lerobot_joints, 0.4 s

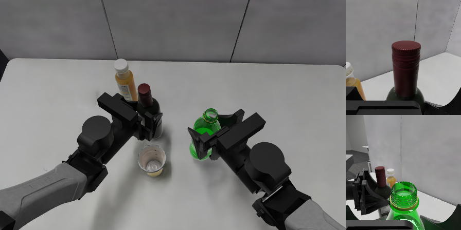R joints 36 74 36 33 0 -1, 337 -64 202, 81 59 -7, 59 -81 1, 60. L joints -29 94 42 45 5 0, 407 69 138, 83 -55 -12, -55 -83 1, 58. Camera 50 -7 796, 46 2 -89, 3 -100 -1
{"right_j1.pos": 36.1, "right_j2.pos": 73.7, "right_j3.pos": 36.2, "right_j4.pos": 33.3, "right_j5.pos": 0.1, "right_j6.pos": -0.7, "right_grip.pos": 81, "left_j1.pos": -29.0, "left_j2.pos": 94.2, "left_j3.pos": 41.8, "left_j4.pos": 45.2, "left_j5.pos": 4.9, "left_j6.pos": 0.2, "left_grip.pos": 78}

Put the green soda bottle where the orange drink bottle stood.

{"right_j1.pos": 35.2, "right_j2.pos": 74.6, "right_j3.pos": 36.0, "right_j4.pos": 32.5, "right_j5.pos": 0.0, "right_j6.pos": -0.1, "right_grip.pos": 76, "left_j1.pos": -29.8, "left_j2.pos": 98.8, "left_j3.pos": 43.0, "left_j4.pos": 47.9, "left_j5.pos": 4.4, "left_j6.pos": 0.5, "left_grip.pos": 64}
